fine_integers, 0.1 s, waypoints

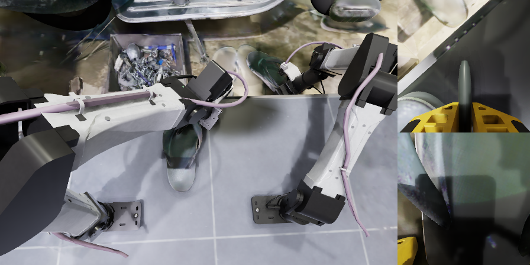R 451 -399 4, 18 16 -97, 55 -84 -4, 94. L 286 -42 192, 33 -27 -90, -66 -76 -1, 10. Camera 55 5 719, 30 -3 -95, -4 -100 2
45104,-39902,440,-28994,-8568,-3261,9359,28595,-4167,19218,27450,-10277,6237,984

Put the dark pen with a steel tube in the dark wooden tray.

45964,-39797,47,-29034,-8735,-3430,9362,32308,-2327,23074,27594,-8537,7561,0
